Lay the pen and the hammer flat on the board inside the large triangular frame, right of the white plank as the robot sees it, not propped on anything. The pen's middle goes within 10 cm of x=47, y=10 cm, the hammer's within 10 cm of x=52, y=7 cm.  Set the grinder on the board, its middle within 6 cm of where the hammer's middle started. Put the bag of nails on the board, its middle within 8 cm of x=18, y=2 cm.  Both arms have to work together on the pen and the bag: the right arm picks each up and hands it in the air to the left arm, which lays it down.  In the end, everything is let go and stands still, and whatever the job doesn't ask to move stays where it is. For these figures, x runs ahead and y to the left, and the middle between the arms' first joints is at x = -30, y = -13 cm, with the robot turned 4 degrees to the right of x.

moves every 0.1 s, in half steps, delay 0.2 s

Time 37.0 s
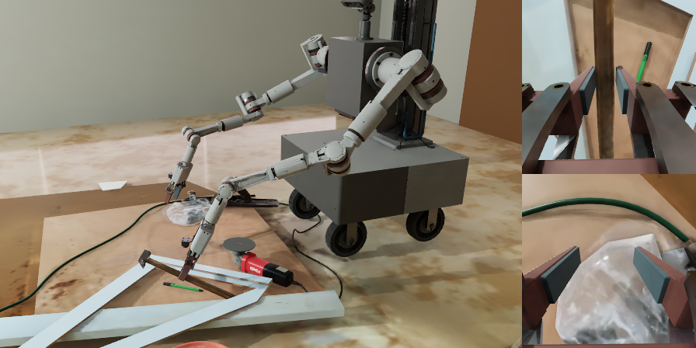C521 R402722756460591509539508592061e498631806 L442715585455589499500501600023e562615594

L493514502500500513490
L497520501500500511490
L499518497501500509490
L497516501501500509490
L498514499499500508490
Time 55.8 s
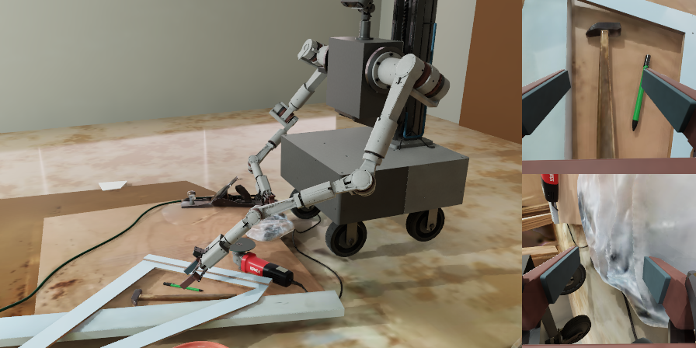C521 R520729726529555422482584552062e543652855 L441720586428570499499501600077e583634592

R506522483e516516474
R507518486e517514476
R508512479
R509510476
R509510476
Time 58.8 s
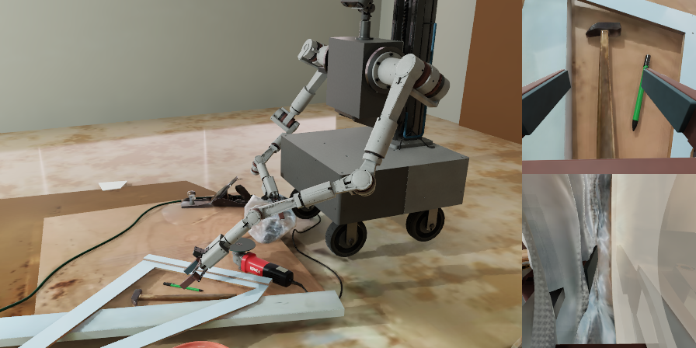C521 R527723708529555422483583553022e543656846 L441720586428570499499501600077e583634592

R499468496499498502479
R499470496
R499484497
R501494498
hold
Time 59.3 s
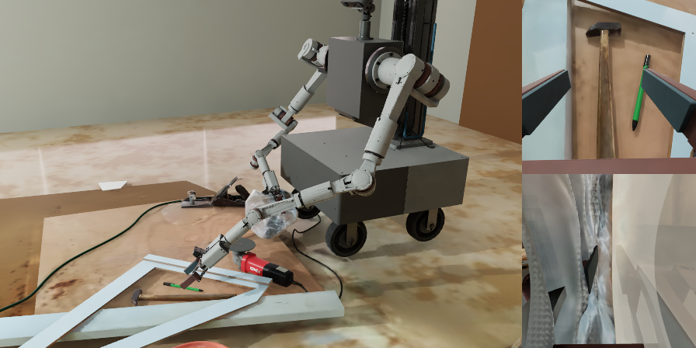C521 R528716708530556422482583553022e542655847 L441720586428570499499501600077e583634592

hold
R487496502499504496490e497498501
R452486504501512485490e484494496
R406470506502522471490e465490491
R364446510498530459490e449484488
R333420514494536451490e438476488
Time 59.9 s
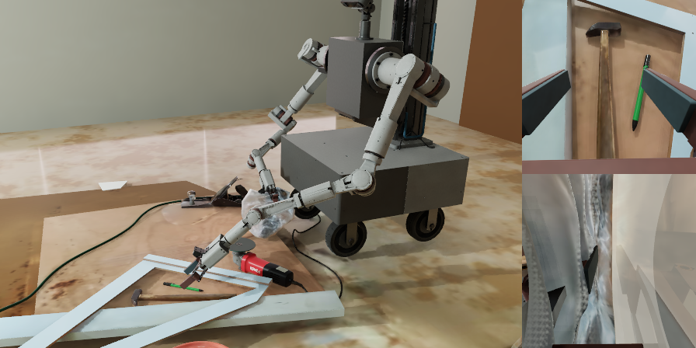C521 R521714708530553421494584554022e539654847 L441720586428570499499501600077e583634592

R312392519489538447490e433472486
R304368524483538447490e431468485
R306350531479536448490e433464486
R322348539475530452490e439464486
R351356541473524463490e448468490
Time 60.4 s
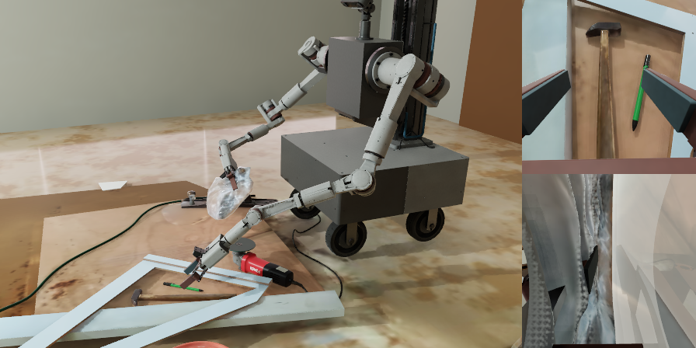C521 R476688713522532408551576539022e524647844 L441720586428570499499501600077e583634592

R389384536478516473490e462474493
R434428525487510484490e477484494
R473472509495504496490e492494499
R497494501
hold
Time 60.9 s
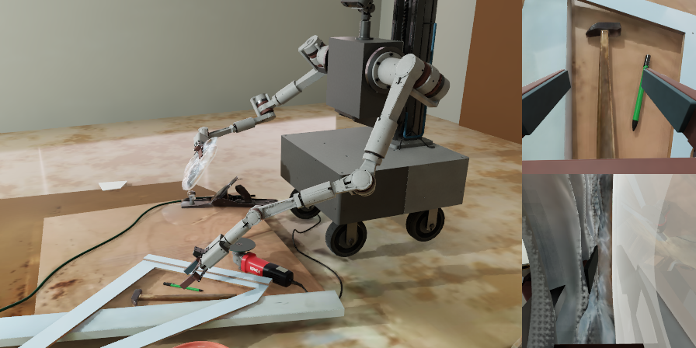C521 R446660722512511401575564516022e513641842 L441720586428570499499501600077e583634592

hold
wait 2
L502498501e501498498
L512492502498504493500e505494485
L528482506495508485500e511486470
L543472511492512482500e518480456
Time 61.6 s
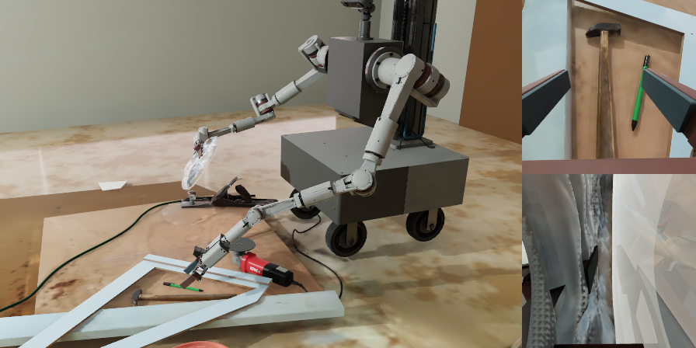C521 R446660722512511401575564516022e513641842 L442720586429571499500501600077e583634590

L566474518491518478500e525476448
L584474526491522473500e527472444
L604476531490524469500e527468444
L616480532488526468500e529466444
L621482529490526469500e529468451
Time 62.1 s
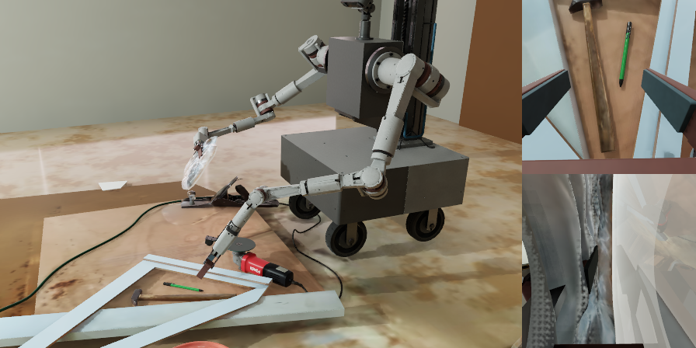C521 R447660722512511401575564516022e513641842 L459714592446584503516507599077e588628579

L614484525491522471500e526470458
L592486516493518478500e520476469
L556492510496512488500e513486481
L523498502e507494492
L504500499
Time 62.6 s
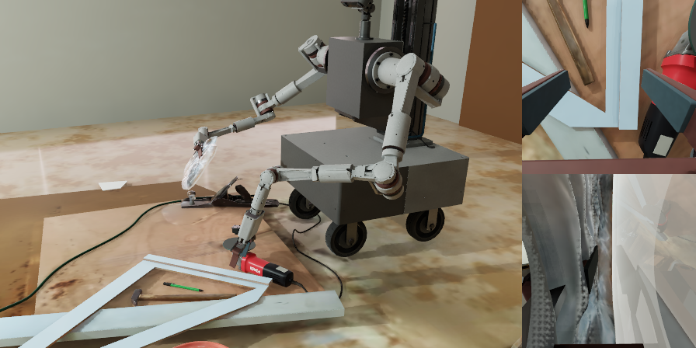C521 R447660722512511401575564516022e513641842 L488710598470595504538507592077e594621569

hold
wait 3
L510508519498504493500e488502509
L537530562493516478500e459506530
L564540604488532462500e429506555
L577530615484540456500e413502569
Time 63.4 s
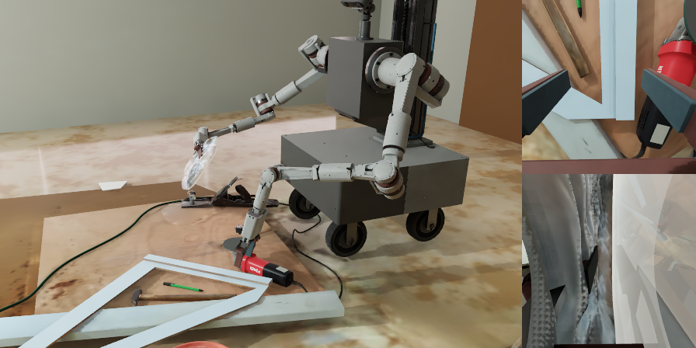C521 R447660722512511401575564516022e513641842 L491712601476597503541507591077e592621570

L566510594484538462500e420496567
L541500557487526476500e447494547
L513498524495510492500e477496522
L500498506
L500500500
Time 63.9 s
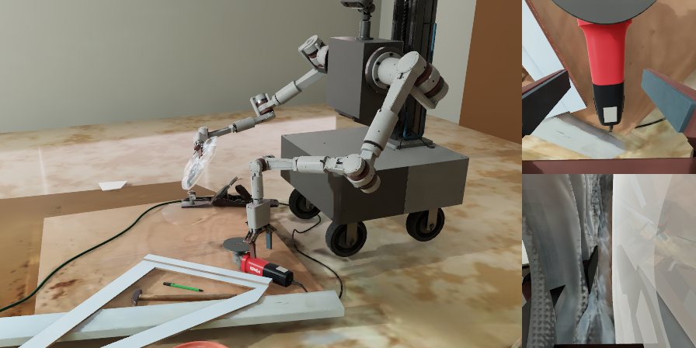C521 R447660722512511401575564516022e513641842 L506717623506600494566501575077e576621583

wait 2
L497512501500498500500
L495524502500496500500
L495526502500494500500e512540530
L496522505e517548536
L501524509503496499500
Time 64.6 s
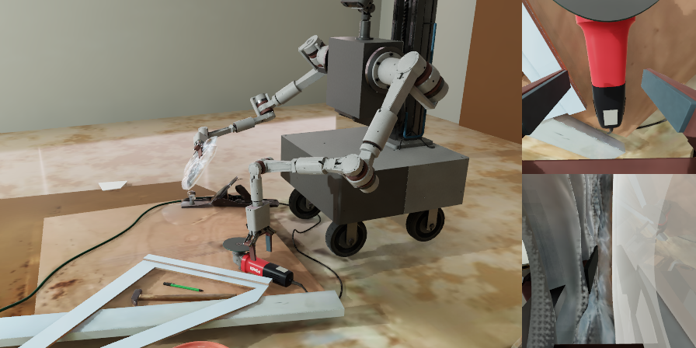C521 R447660722512511401575564516022e513641842 L506720622506600493565501576077e575622585

L501522504
L499520502e513532528
L500518500e517540536
L502518507501496498500
L501512504
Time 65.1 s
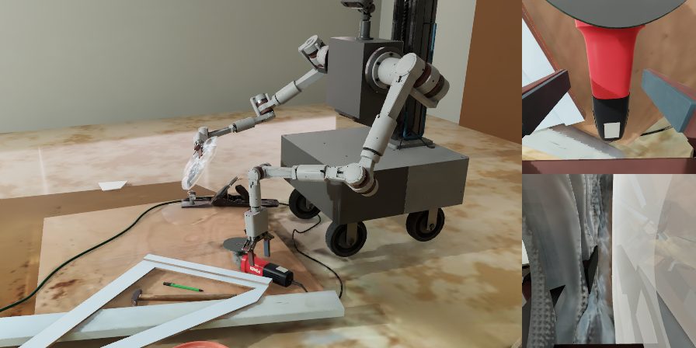C521 R447660722512511401575564516022e513641842 L505725623506600494563501577077e578631592

L501510503e514526526
L500512500e518532528
L504514506
L501510503
L500508500
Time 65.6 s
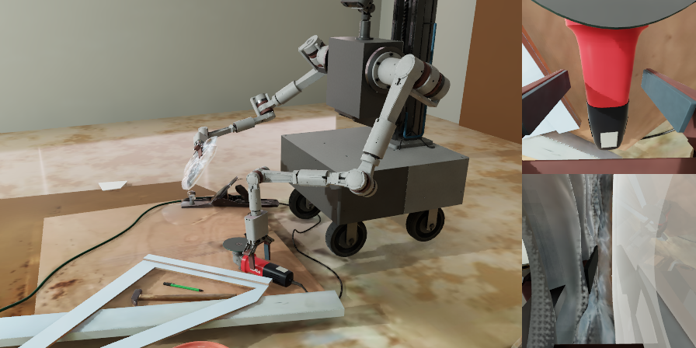C521 R447660722512511401575564516022e513641842 L505729623507600494562501578077e581637598

L500508500e511516517
L502508501e512520519
L502508505
L499506502
L500504500
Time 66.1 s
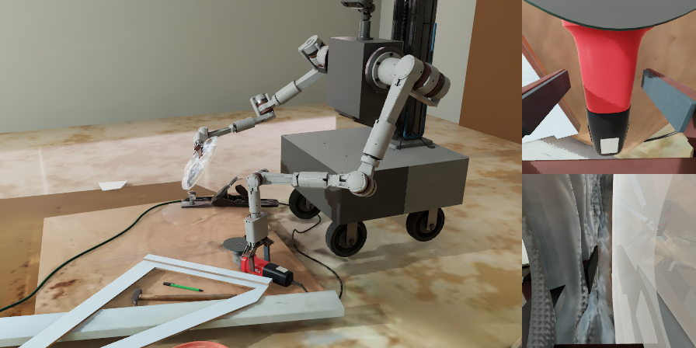C521 R447660722512511401575564516022e513641842 L505731623507600494562501578077e582640601

L500504500
L500502500500500500460
L502500501500500500460e506508506
L500500500500500500460e506508506
L499502502500500500460
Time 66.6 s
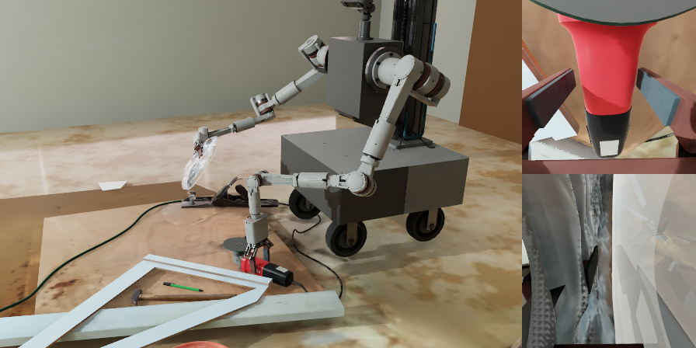C521 R447660722512511401575564516022e513641842 L505731623508599493563500578055e582640602

L500500500500500500460
L500500500500500500460
L500492500
L499484502
L498488499
L498496499
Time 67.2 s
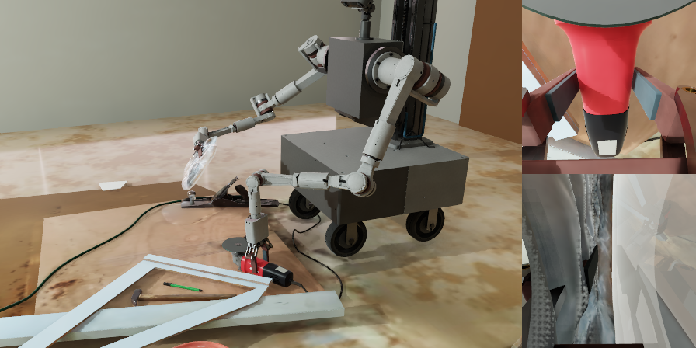C521 R447660722512511401575564516022e513641842 L506731623508599494562500578055e582640602

hold
hold
hold
L495470519e497498503
L491420554e483492511
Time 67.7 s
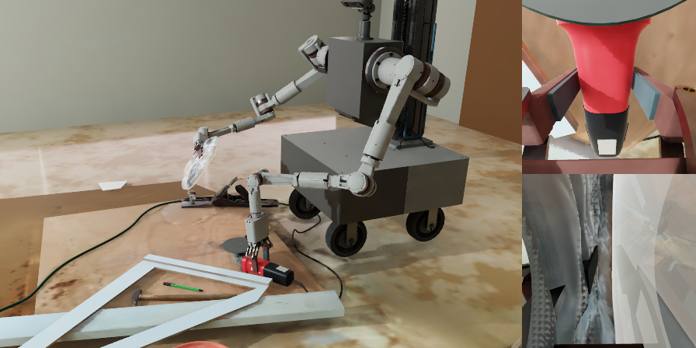C521 R447660722512511401575564516022e513641842 L506731623508599494562500578054e582640602

L488410562e478490513
L490452535e489494507
L495490507
hold
hold
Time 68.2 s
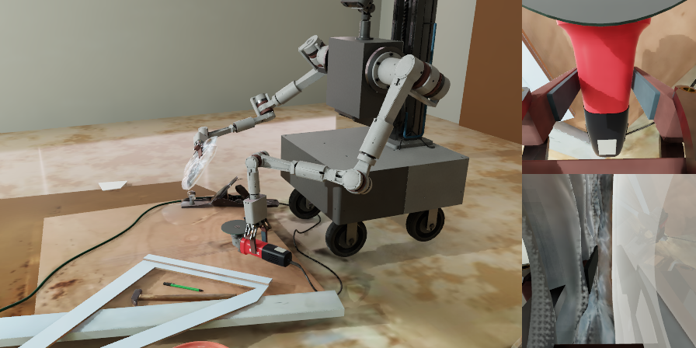C521 R447660722512511401575564516022e513641842 L505717632508599494563500578054e579639604

hold
hold
L490500535502500501490e483492511
L472500605505500498490e443470541
L463498648506502496490e414450567
L466492617e428454559
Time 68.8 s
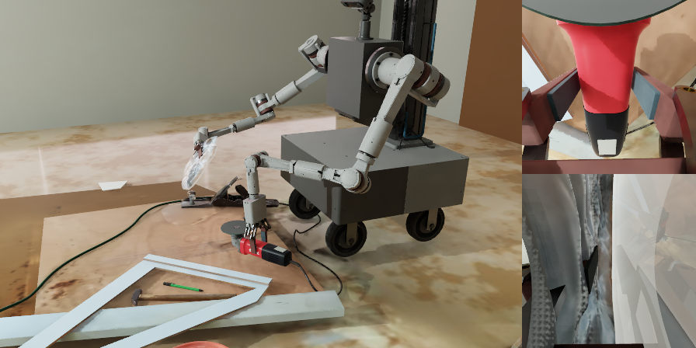C521 R447660722512511401575564516022e513641842 L504718637509599494562499579054e576638606

L483494547e466476530
L495498509
hold
hold
hold
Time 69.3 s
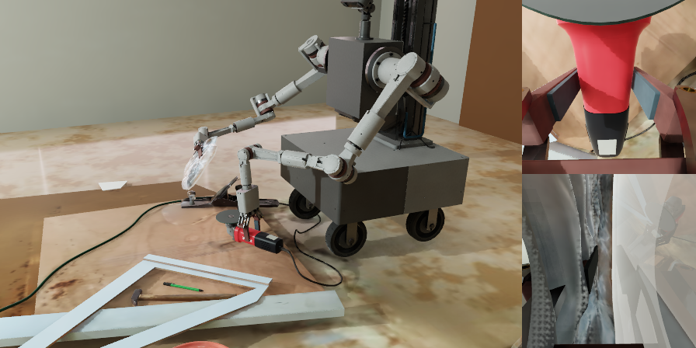C521 R447660722512511401575564516022e513641842 L498717656510599496563497578054e565631615

hold
L499506525499500497490e489496524
L493522589e473494575
L487530659499500502490e461486626
L487524693499500504490e461474654
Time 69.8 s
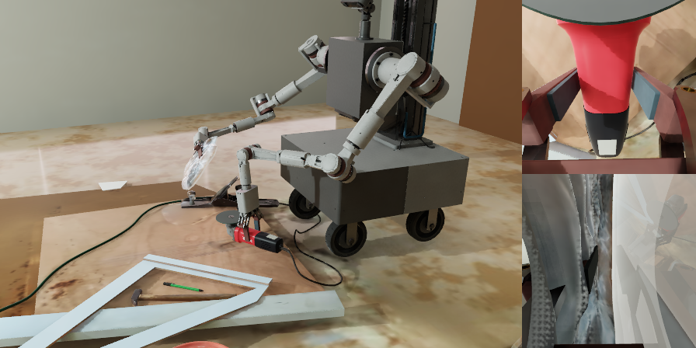C521 R447660722512511401575564516022e513641842 L498719660511599495562497578054e563630619

L492510674496502505490e468466646
L494498617e483472600
L498496546e493486542
L499498508
hold
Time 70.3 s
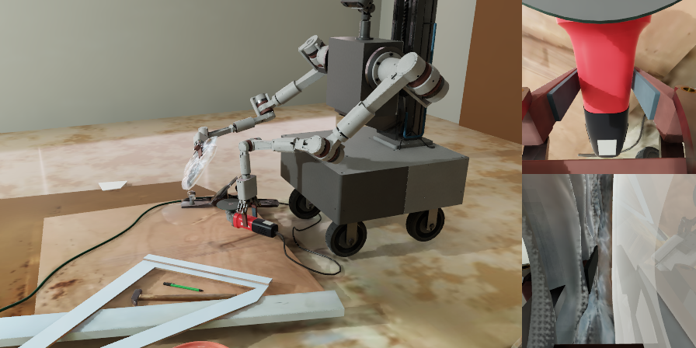C521 R447660722512511401575564516022e513641842 L495723697507600494563500578054e556625648

hold
hold
L500510500
L500518500
L502520501
L501516503e521522525
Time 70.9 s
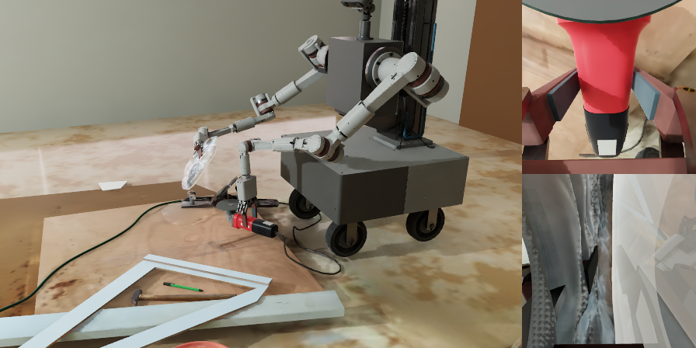C521 R447660722512511401575564516022e513641842 L495724697507600493562501578054e556625650

L500514500e521522525
L506516506
L502512501
L500510500
L500510500
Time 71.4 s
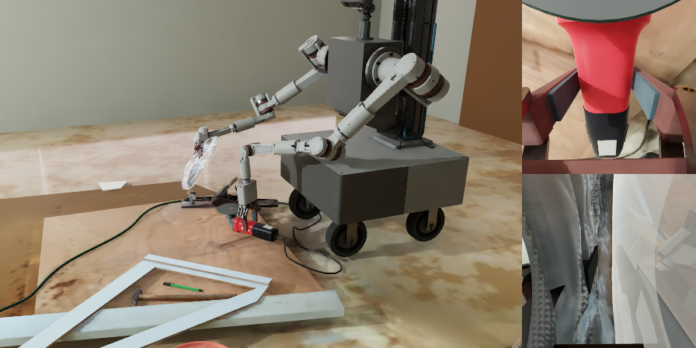C521 R447660722512511401575564516022e513641842 L495728697508600494562500578054e558626653

L501508498
L500508500
L500508500
L499506497
hold
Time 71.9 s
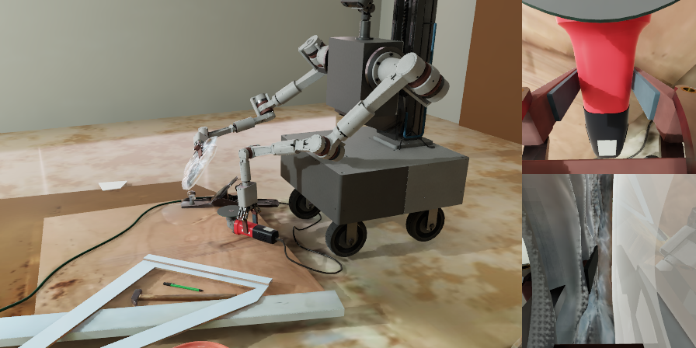C521 R447660722512511401575564516022e513641842 L495731697508599493562500578054e557625653

L500502500500500500525
L500500500500500500525
L500500500500500500522
L503502499500500500507
hold
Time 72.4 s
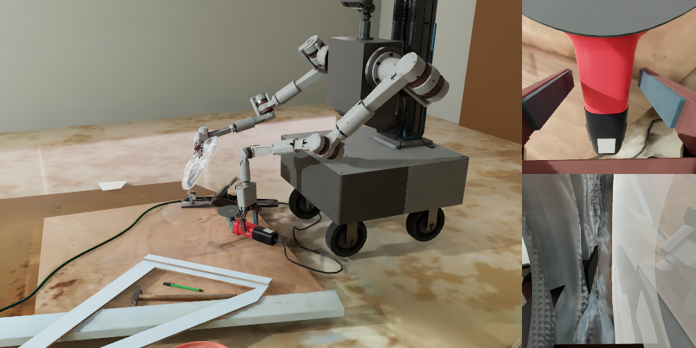C521 R447660722512511401575564516022e513641842 L494730697507600494562501578074e556624653

hold
hold
L500488500
L500476500
L500484500e513516505
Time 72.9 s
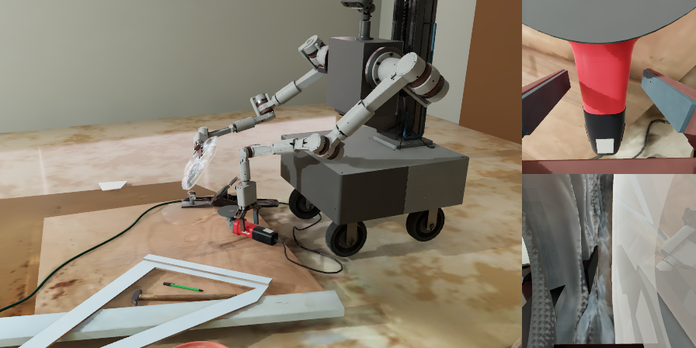C521 R447660722512511401575564516022e513641842 L494730698507600494562500578077e557624653

Le515516512
L505504504
hold
hold
hold
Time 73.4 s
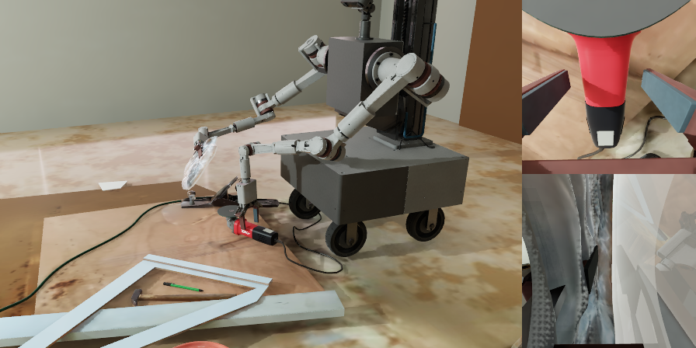C521 R447660722512511401575564516022e513641842 L494727698507600494562500578077e558626653

L499482497e499500491
L495438492e493498472
L494406487e490494458
L495422485e491494465
L497466490e497498484
L499494497
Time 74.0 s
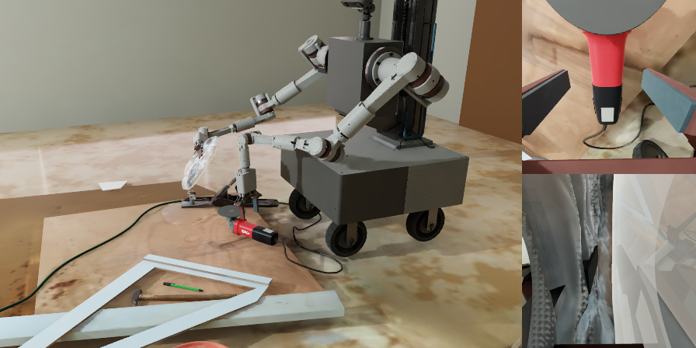C521 R447660722512511401575564516022e513641842 L493712697506600494563501578077e557626648

hold
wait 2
L498500499502496501500e499500496
L496502501508486501500e500500477
L490502498519474501500e500502453
L482496496528462499500e500502430
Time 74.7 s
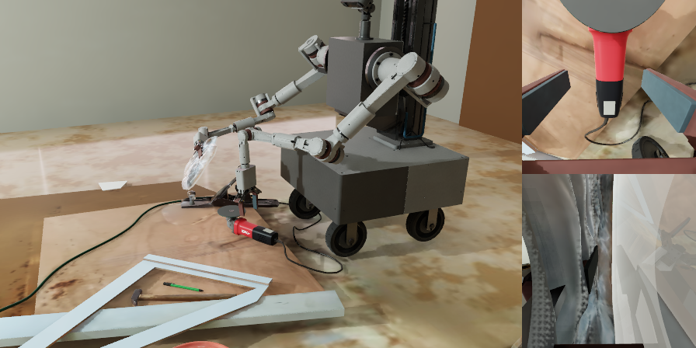C521 R447660722512511401575564516022e513641842 L494712696507600496560499580077e557626644

L475486493533450497500e502498413
L467470490537442497500e505492400
L461450486543438494500e511488387
L457428478546436491500e515482384
L453410472546436489500e521476384
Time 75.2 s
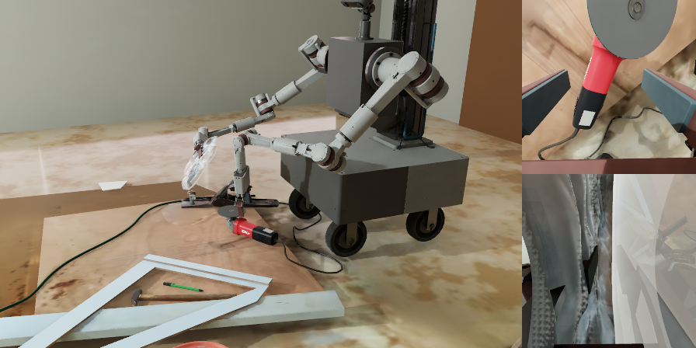C521 R447660722512511401575564516022e513641842 L488707697504596529521471593077e558625625

L452398468545438487500e523470391
L454390464542444485500e525468401
L461392462539452487500e525468413
L468404465535460487500e525470426
L477426470525470490500e520476445
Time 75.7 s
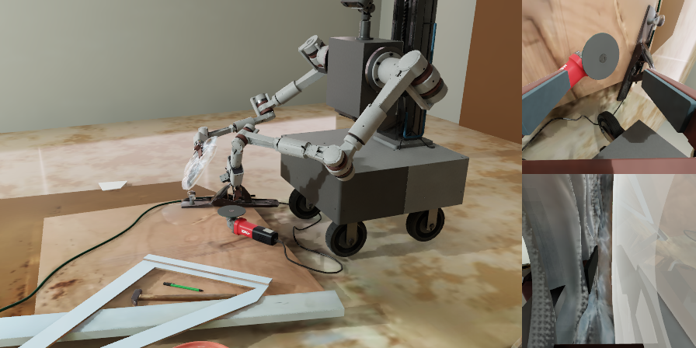C521 R447660722512511401575564516022e513641842 L477682692487576564467436569077e563619598

L486454480513484494500e511486470
L496482492505494498500e504494489
L498494499
hold
hold
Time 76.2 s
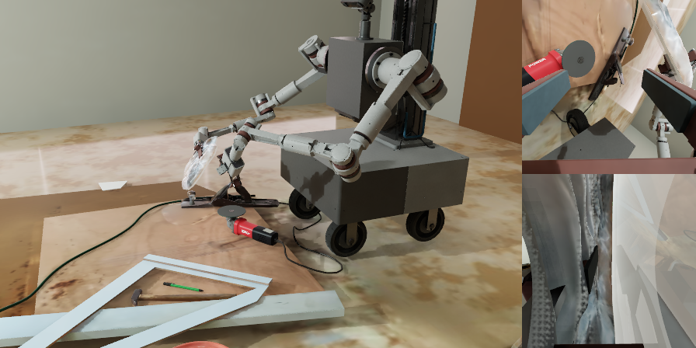C521 R447660722512511401575564516022e513641842 L472668687479566572452429551077e566614588

hold
L487498512505494498500e497502508
L455496543521478490500e489510526
L417494570538458482500e480520548
L395494577547448477500e479526565
L393500567548446475500e477526568
L408504549540452478500e483520560
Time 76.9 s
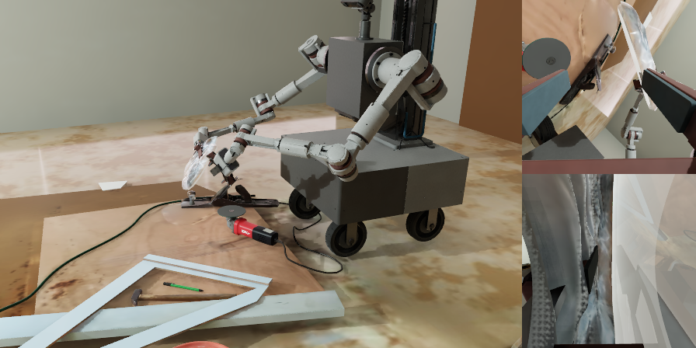C521 R447660722512511401575564516022e513641842 L459667696467553578436427523077e564616593

L444506526524470485500e488512538
L481504510509490493500e496504518
L497500503
hold
hold
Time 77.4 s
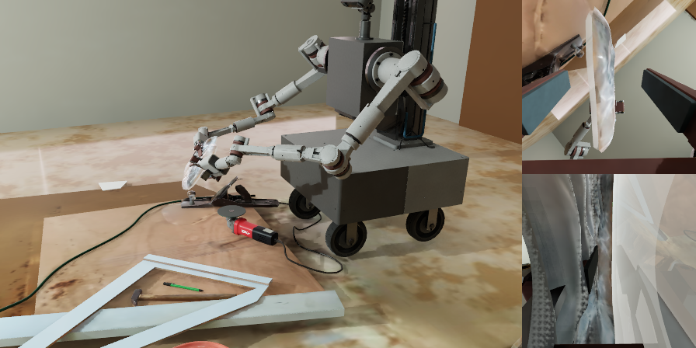C521 R447660722512511401575564516022e513641842 L443667705451540577425435486077e560620605

hold
L489506513e491500518
L470522542e469490557
L459530566e455478584
L469522557e463478572
L488506528e484488532
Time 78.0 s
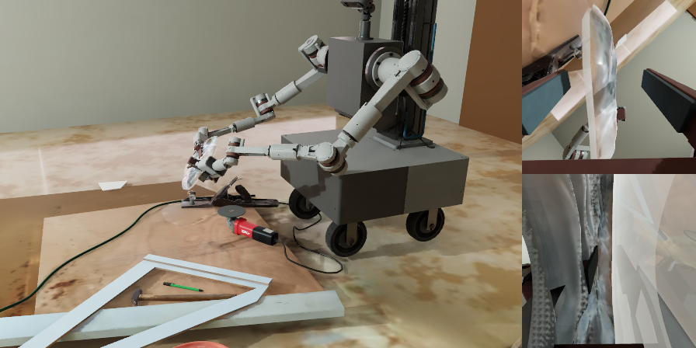C521 R447660722512511401575564516022e513641842 L439671710451540577425435486077e557619611

L497500508
hold
hold
hold
hold
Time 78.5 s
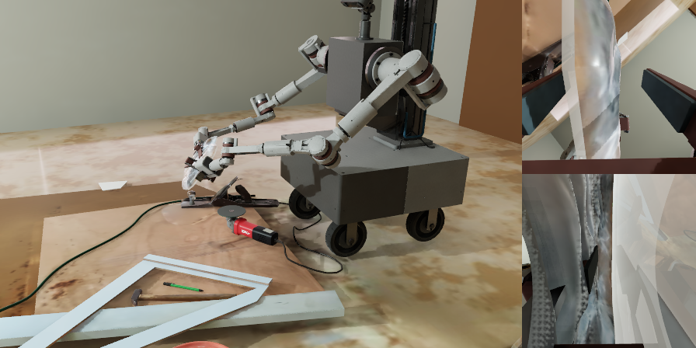C521 R447660722512511401575564516022e513641842 L436673716451540578425435486077e553617619

L500500500501500503460
L500500500499500502460
L500500500500500500460
L500500500500500500460
L500500500500500500467
L500500500500500500478
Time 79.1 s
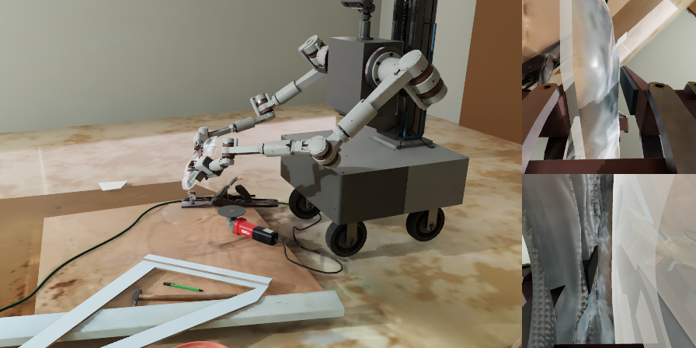C521 R446660722512511401575564516022e513641842 L436673716451540578425435486028e553617619

L500500500500500500479
L500500500500500500479
L500500500500500500479
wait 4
R500500500500500500540
R500500500500500500540
R500500500501500498540
R498500499501500498524
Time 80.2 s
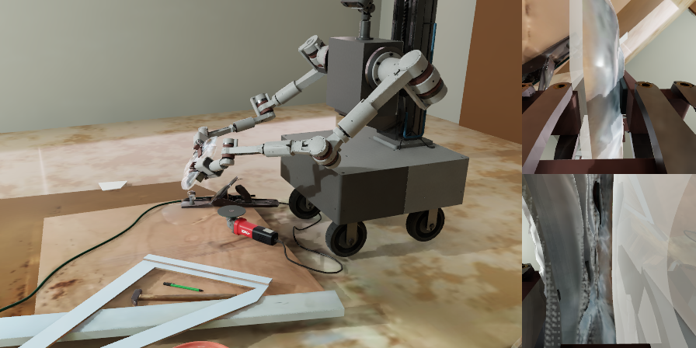C521 R446659722512510401575565516036e513641842 L436673716451540577425435486022e553617619

R498500499500500500509
hold
hold
hold
hold
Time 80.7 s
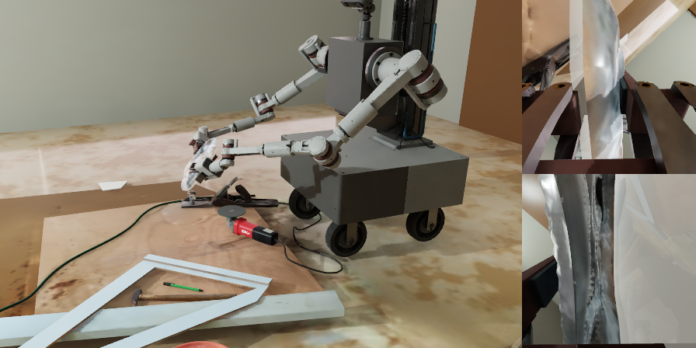C521 R446659722512510401575565516069e513640843 L436674715451540577425435486021e553617619

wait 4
R490498562e503490533
R478486677e511468593
R473480703e514460607
R484490607e509476557
R496498522
hold
hold
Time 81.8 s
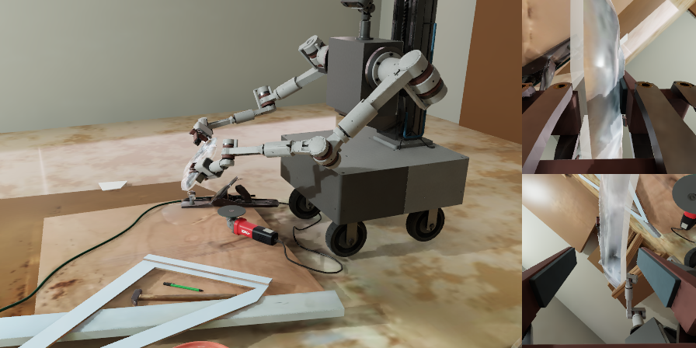C521 R443655752512510401575565515069e515635858 L436674715451540577425435486021e555619618

hold
L505508491e508510495
L519532466500498506490e532538477
L536562430499496515490e565570456
L558592393494494517490e601594439
L580608361488490521490e634604430
L601616334482488525490e664602423
